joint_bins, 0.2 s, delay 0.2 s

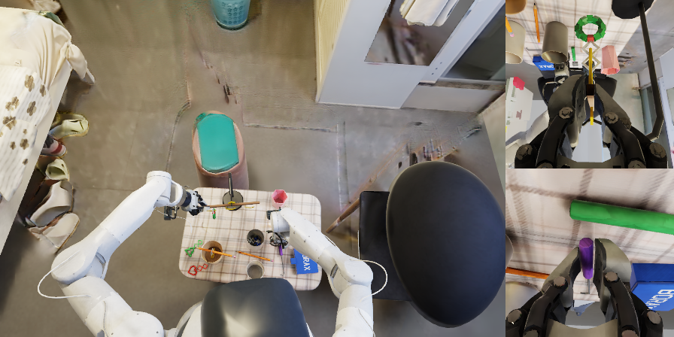R joints -42 -70 7 -60 -18 33 71, 389 -113 14, -12 -2 -99, 19 -98 -1, 12. L joints 33 -39 -19 -85 -149 50 40, 455 198 246, 8 -50 -87, 99 15 0, 8. Camera 77 6 1433, 42 2 -91, 7 -100 2

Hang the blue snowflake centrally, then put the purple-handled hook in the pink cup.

133 144 128 91 125 144 131 0 128 128 128 128 128 128 128 0
